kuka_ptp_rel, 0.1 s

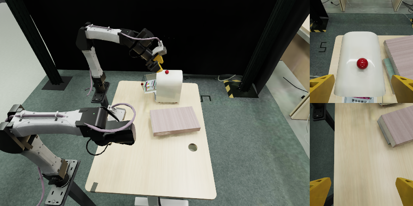R joints 7 87 84 -80 -40 -73, 263 -170 236, 1 65 -76, 99 -10 -7, 93. L joints -6 86 81 -38 -4 -4, 425 279 269, 74 1 -67, 1 -100 0, 80. Camera 444 -575 836, -5 69 -72, 100 6 0

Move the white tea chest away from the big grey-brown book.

R: GRIP(93.8)
L: PTP_REL {A1 0.14, A2 1.06, A3 -0.50, A4 1.82, A5 0.09, A6 0.10}
L: GRIP(75.1)
